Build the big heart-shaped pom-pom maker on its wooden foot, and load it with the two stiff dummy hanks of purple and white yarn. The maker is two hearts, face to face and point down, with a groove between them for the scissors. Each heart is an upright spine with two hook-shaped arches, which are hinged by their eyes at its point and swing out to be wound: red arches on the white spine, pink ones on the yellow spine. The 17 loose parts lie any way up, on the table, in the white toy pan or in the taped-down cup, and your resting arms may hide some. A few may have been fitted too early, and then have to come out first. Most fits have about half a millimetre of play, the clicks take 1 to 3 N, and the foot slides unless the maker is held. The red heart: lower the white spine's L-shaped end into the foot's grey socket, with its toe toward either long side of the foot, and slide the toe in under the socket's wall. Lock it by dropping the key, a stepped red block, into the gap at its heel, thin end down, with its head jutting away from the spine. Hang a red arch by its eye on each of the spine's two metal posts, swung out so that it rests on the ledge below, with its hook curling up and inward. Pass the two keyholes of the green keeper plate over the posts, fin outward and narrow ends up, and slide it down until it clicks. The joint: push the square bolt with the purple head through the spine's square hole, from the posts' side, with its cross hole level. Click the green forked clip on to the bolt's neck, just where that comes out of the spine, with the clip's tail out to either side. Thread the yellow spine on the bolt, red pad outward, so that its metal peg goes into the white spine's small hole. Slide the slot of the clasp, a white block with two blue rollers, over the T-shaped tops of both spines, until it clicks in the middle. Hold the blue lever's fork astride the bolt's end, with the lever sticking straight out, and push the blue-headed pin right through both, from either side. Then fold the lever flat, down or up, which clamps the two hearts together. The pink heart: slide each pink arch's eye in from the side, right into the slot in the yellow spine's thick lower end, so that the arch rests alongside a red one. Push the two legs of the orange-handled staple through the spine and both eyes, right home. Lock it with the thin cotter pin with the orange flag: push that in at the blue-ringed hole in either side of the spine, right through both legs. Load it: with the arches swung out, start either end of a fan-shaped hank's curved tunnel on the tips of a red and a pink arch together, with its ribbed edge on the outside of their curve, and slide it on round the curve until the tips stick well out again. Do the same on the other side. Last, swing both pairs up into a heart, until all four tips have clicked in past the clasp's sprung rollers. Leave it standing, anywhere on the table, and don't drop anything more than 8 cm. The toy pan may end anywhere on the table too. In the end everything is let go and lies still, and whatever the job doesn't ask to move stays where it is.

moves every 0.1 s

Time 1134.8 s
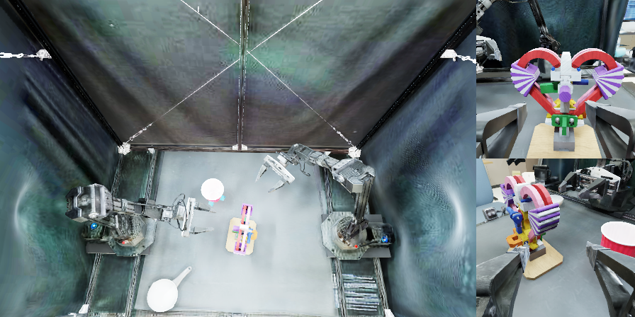C564 R529765345430509430429500571060 L483767311599503489512499599060

R500497499 L498503489500503500500
R500498499 L498503489500504500500
L499503489500504501500
R500498499 L499504489500504501500
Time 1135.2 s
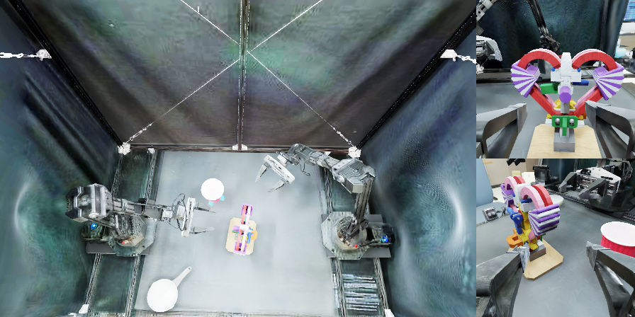C564 R529764345430510430429500571060 L483767311599503488512499599060

R500498499 L499504489500504501500
L499503489500503501500
L499503490500503500500
L499503489500504500500
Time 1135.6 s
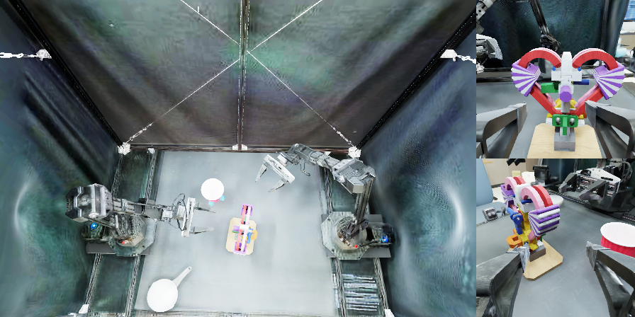C564 R529764345430510430429500571060 L483767311599503489511499599060

L499502489500504500500
L499503489500504501500
L499503490500503501500
L499504490500503501500
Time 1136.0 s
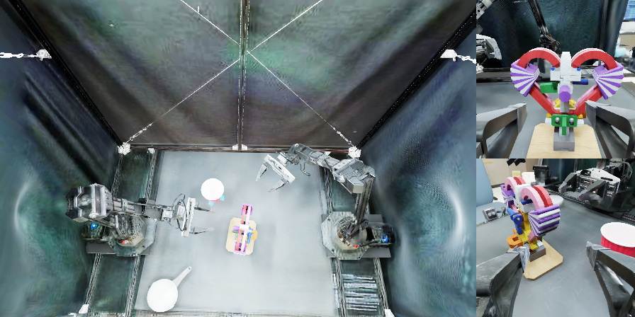C564 R529764345430510430429500571060 L483767311599503488512499599060

L498503490500503501500
L499503488500504500500
L499503489500504500500
L499503488500504501500
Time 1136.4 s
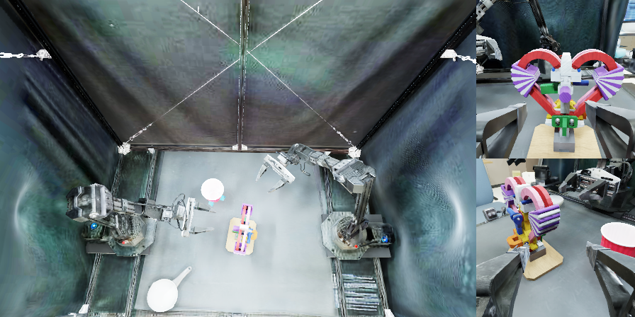C564 R529764345430510430429500571060 L483767311599502488512499599060

L499503489500504501500
L499503489500504501500
L499502489500503500500
L499502490500503500500
